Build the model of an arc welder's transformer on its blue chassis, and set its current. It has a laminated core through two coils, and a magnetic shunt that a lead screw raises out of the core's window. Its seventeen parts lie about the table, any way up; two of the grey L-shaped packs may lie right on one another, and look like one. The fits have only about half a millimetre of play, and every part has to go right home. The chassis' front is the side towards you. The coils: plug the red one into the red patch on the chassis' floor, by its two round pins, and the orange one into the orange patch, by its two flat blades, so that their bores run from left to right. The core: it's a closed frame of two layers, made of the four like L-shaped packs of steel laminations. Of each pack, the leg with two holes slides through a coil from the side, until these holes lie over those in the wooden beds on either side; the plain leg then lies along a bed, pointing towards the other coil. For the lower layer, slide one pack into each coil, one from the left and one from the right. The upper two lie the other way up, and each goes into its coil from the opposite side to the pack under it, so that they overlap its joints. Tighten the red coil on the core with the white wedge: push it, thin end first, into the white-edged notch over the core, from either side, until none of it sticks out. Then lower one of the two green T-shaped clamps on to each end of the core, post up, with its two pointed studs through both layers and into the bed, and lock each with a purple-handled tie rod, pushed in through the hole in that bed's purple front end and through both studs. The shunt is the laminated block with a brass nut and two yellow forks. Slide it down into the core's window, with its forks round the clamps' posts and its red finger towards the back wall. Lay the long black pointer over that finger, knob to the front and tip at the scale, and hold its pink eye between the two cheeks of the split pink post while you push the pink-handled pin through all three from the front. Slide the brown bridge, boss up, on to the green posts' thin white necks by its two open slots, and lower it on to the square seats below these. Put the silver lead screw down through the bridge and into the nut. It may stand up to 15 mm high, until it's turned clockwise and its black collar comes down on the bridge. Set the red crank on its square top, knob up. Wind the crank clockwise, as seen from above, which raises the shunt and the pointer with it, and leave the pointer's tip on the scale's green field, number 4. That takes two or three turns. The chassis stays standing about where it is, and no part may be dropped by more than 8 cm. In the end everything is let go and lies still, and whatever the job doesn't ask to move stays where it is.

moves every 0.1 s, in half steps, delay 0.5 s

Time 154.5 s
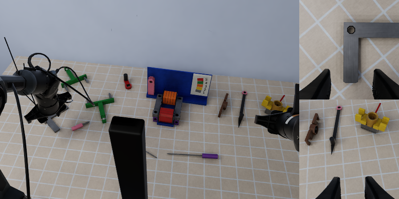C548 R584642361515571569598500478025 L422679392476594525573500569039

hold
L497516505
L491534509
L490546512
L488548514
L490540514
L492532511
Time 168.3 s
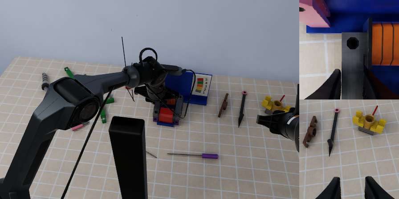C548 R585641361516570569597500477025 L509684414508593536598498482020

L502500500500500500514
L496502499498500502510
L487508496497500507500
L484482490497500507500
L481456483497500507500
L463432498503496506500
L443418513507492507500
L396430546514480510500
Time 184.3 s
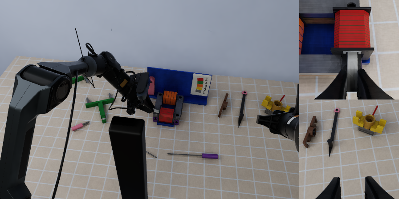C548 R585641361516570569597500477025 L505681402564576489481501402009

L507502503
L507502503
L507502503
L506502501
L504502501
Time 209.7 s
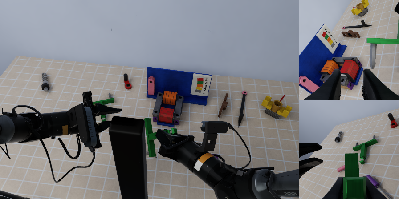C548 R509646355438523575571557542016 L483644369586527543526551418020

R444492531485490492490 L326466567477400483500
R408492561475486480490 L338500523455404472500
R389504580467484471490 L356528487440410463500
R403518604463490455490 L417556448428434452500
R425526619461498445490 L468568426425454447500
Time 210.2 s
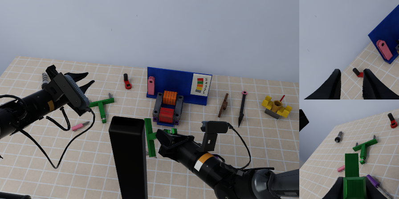C548 R509646355437523574571557542016 L458632392550523583565554446020

R472532636464514439490 L515564427436480453500
R512534644468528434490 L537554436452492461500
R560532645476546437490 L529528463473500480500
R592530640482554438490 L516510483489502492500
R609530619488560447490 L509500495
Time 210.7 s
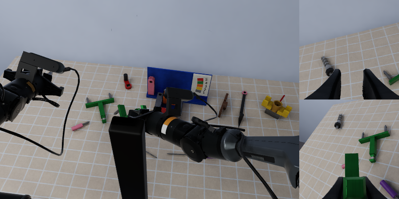C548 R490644371437546563576552538016 L430634393502549587596525484020

R617532604493562453490 L506496499
R593544567497550466490 L506496499
R569556540499536478490 L506496499
R537558519498520488490 L504496499
R517556507499510494490 L504496499
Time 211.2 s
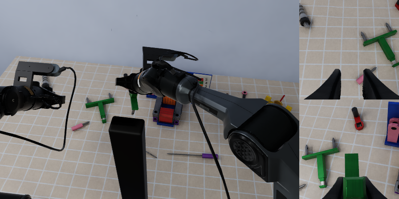C548 R494648400478575562597520510016 L433643383507569572599501489020

R510540502499504496490 L502496502
R504524501 L502498502
R502514502
R500510502
R502510500
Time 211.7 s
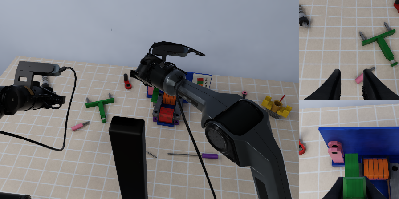C548 R508656412509577563599502483016 L433643383508569572599501488020

R502510500
R502510500
R500506500
R500504500
hold
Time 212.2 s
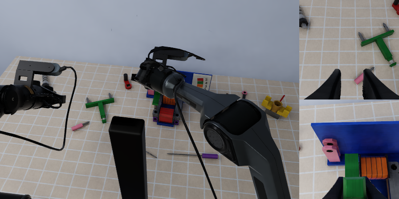C548 R509659412510577563598501482016 L434642383508569572599501488020

hold
hold
R500508502
R501518504498502498490
R501516504
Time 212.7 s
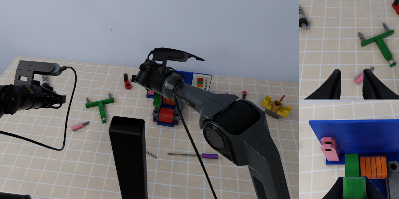C548 R509660412511577563598500482016 L434642383508569572599501488020

R501510504
hold
R500494502
R500494502
R500494502
R502494502
R502496500
hold
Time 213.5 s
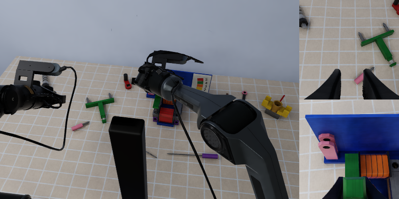C548 R509663413512578562598499482016 L434642383508569572599501488020

hold
hold
hold
hold
R502498498
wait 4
R500508500
R500518502
R500526500
R500532500
R498534502
R498538502
R498540502
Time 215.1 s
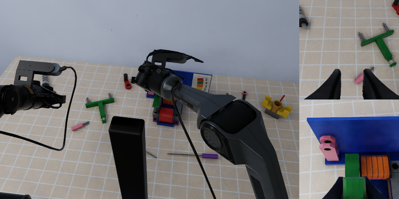C548 R509662413512577562598500482016 L434642383508569572599501488020

R498546500
R498552498
R496556499
R496554499
R498542498
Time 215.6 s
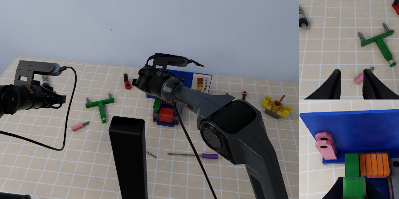C548 R510665413512577563598501480016 L434642383508569572599501488020

R498540498
R498540500
R500540500
R500540500
R500540500
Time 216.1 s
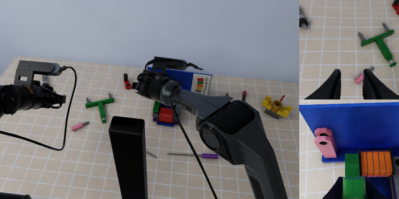C548 R509667412512576564598500481016 L434642383508569572599501488020

R498540500
R500530498
R500520498498500500490
R499532496
R499544494
R499552492
R499560492496498501490
R501556494
R499546494494500499490
R499540492494500499490
R499540492494498499490
R499540492494498499490
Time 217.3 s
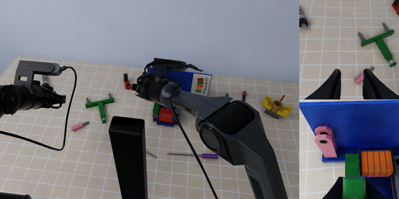C548 R509669412512575565598501481016 L434642383508569572599501488020

R499540492494500499490
R499538492494500499490
R499538492494500499490
R500520498498500498515 L504490514492486485506
R500500502500500500515 L508480527484474472506
R500502500500500500510 L515478544470452452500
R500496502 L518490554460438439500
R498474490 L521502559456426434500
R496452476 L523514559452420435500
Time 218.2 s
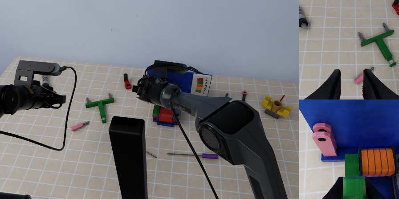C548 R509670412511575565598501481018 L434642383508569572599500488022

R499432456 L525520559452416437500
R505420439498498498500 L527530557451414441500
R542414429493500497500 L528542552449412445500
R578410427489500496500 L530550550449410447500
R613418430489500496500 L529564546448408453500
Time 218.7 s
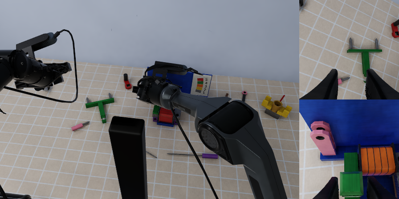C548 R510670412511575565598502480030 L437639395509580560591469527026

R634426435487502496500 L531572542447406457500
R642440434489500496500 L531590534444406464500
R641448430490498498500 L532604523443408470500
R638458424492496499500 L527608504452430479500
R635464419494496501500 L523606488462450488500
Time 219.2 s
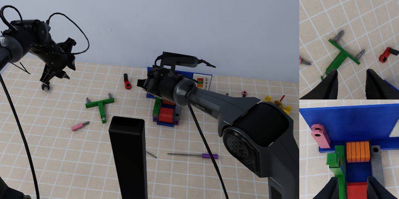C548 R516652400510577563598503480030 L442646410511592538541460582026

R628472412 L518584487477474493500
R622478409504494501500 L515568492487488496500
R615486404512492498500 L509540495493494497500
R612494400517494495500 L505520495
R604506413523496490500 L505506493
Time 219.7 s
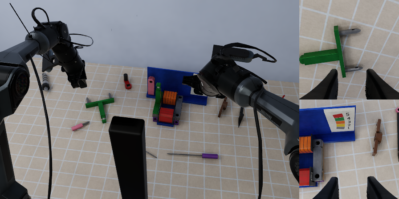C548 R547640386512581557597501477030 L447667417514598514480489597026

R596514429526498486500 L503502491
R569518473522498487500 L503502491
R546518509517498489500 L503502491
R522508523511498492500 L503502493
R509502517507498495500 L501500494
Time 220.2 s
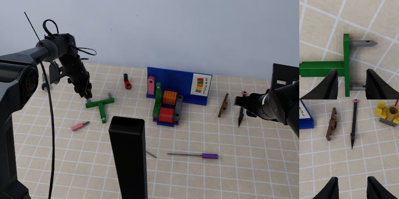C548 R574637365512579560597503477030 L449678417515599508473496596026

R502502510 L501500496
R501502506
R501500506
R501500506
R501502506
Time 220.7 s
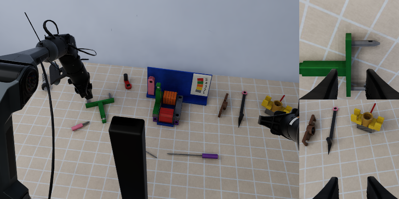C548 R586640360517571569597501476030 L450678416516599507472497596026

hold
hold
hold
hold
hold
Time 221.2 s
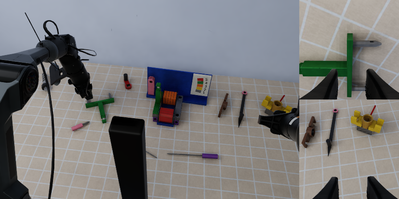C548 R586641360517570569597500476030 L450678416516599507471498596026

L502518502
L506536501
L509550503
L511556504
L509552507
L507544507
L505538507
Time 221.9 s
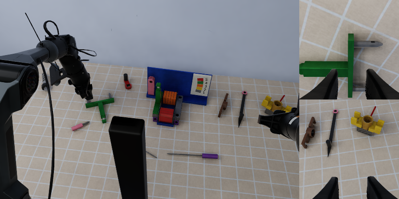C548 R586641361517570570597500477030 L450679416516599507472498596026

L503536506
L503526504
L501516504
L500508502
L498506502
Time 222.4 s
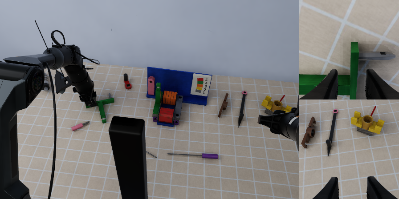C548 R586641361517570570597500477030 L452688416516599506471498596026

L498508502
L498508502
L498506502
L500504500
hold
L500502500500500500474
L500500500500500500474
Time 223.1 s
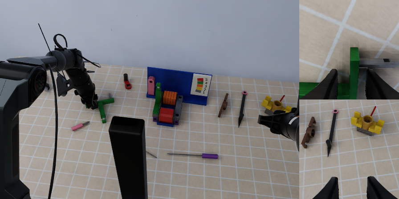C548 R586641361517570570597500477030 L452691416516599507471498596026

L500500500500500500488
L500500500500500500494
L500500500500500500493
L500500500500500500493
hold
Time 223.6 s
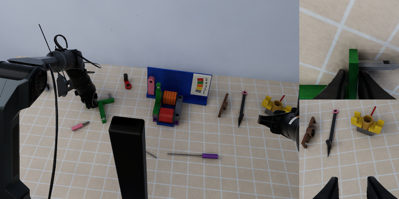C548 R586641361517570570597500477030 L452692416516599507471498596009

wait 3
R499482508504488483506 L500474498
R501466518507476465506 L500448498
R493448531513458441500 L511420466501500496493
R484434541519446426500 L521394440502500490493
R466428546522438418500 L549390410503500479493
R452428544524434415500 L576396389499500470493
R433432537526430417500 L597408380498500460493
R420440530526428417500 L607414379497502454493
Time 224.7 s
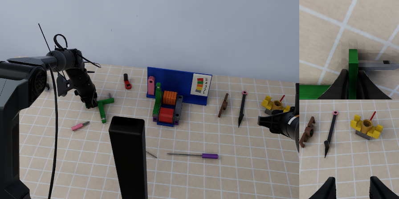C548 R586639362519567571598489485035 L452689415516599506472499596007

R402452519526426419500 L613420380496502450493
R392460510524426421500 L618422383498500446493
R383474500525424425500 L625426388497496440493
R377484490525422427500 L628428396496492434493
R371502475523420428500 L625456443495488442493
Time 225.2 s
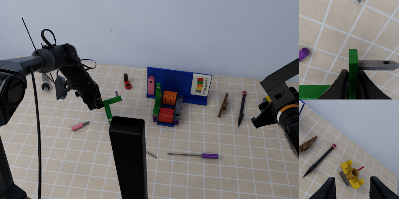C548 R578628371513547587575438522035 L465671396532594506471503596007

R369516465520420430500 L619484486496484450493
R371538451518418431500 L592506518499486470493
R374554442518418433500 L565524529500490484493
R383576435514420435500 L536516521501496494493
R392588431511422438500 L520498513
